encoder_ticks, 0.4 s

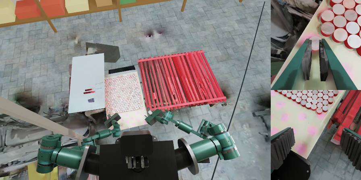R joints -86 76 49 -92 -1 53 24, 351 -128 137, 47 32 -83, 60 -80 3, 66. L joints 65 104 -23 -22 17 60 -127, 374 246 23, 48 32 -82, 59 -81 3, 11. Camera -49 -5 1576, 41 -1 -91, -6 -100 -2
1066,2916,2603,1006,2032,2651,2320,66,2789,3233,1781,1793,2236,2729,606,11

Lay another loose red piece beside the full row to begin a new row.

1066,2916,2604,1008,2030,2650,2320,67,2783,3227,1778,1793,2231,2723,614,2
